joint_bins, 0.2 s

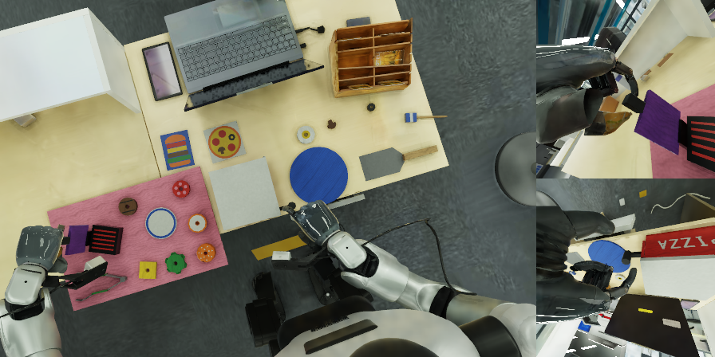R joints -5 0 44 -96 74 15 29, 279 -5 97, 18 30 -94, 94 22 25, 68, tips 23 95 132, 19 169 137, 2 107 74, -20 110 78, -39 109 74. L joints -53 61 -57 -57 -47 0 -29, 438 559 160, 11 32 -94, -95 31 -1, 34, tips 55 -110 116, 59 -151 129, 28 -105 68, 7 -114 72, -12 -119 68. Camera 348 44 1263, 6 -2 -100, -34 -94 0

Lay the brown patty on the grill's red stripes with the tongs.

128 128 128 128 128 128 128 203 128 128 128 128 128 128 128 128 128 128 128 128 128 128 128 126 134 129 119 130 121 128 108 128 128 128 128 128 128 128 128 128 128 128 128 128 128 128
